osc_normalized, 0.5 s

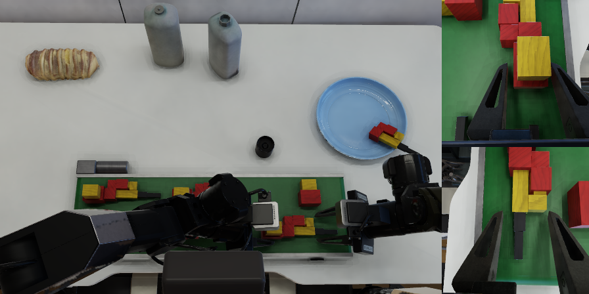R 146 -205 60, 0 75 -66, 100 0 0, 43. L 141 -100 54, 1 -76 -65, -100 -1 0, 42. Camera 1 2 865, 35 -2 -94, 0 -100 2

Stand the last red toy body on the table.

[0.111, -0.061, 0.156, -0.175, 0.241, -0.369, -0.18, 0.124, 0.240, 0.151, -0.014, 0.015, -0.001, -0.12]
